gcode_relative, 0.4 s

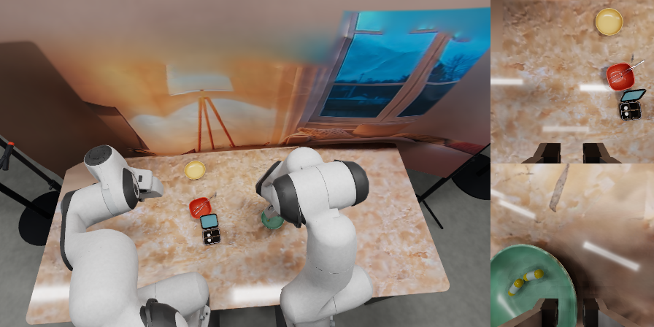R 362 -174 27, -11 25 -96, 39 -88 -27, 19. L 322 341 325, 1 -2 -100, 2 -100 2, 16. Camera -99 -12 1235, 51 -1 -86, -5 -100 -2

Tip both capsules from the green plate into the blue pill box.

T1 G91 G1 X-0.7 Y0.9 Z-4.9 A0.0 B0.0 C0.0 S18.2
T2 G91 G1 X0.0 Y0.0 Z0.0 A0.0 B0.0 C0.0 S17.6
